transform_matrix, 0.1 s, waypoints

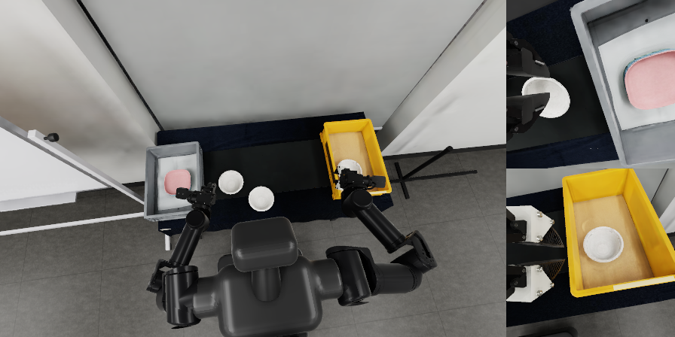R 437 -425 173, 37 -8 -93, -91 19 -38, 26. L 447 192 143, 40 -12 -91, 87 -26 42, 25. Camera 45 17 1477, 35 -2 -94, -11 -99 -2
right matrix: -0.209 -0.906 0.368 0.437 -0.978 0.195 -0.076 -0.425 -0.003 -0.375 -0.927 0.173; gripper: 0.026
left matrix: 0.284 0.871 0.401 0.447 0.959 -0.259 -0.118 0.192 0.001 0.418 -0.908 0.143; gripper: 0.025

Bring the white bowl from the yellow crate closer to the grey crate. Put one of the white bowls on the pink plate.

right matrix: -0.288 -0.891 0.350 0.433 -0.958 0.267 -0.107 -0.473 0.002 -0.367 -0.930 0.161
left matrix: 0.329 0.854 0.404 0.445 0.944 -0.295 -0.144 0.166 -0.004 0.429 -0.903 0.130; gripper: 0.026
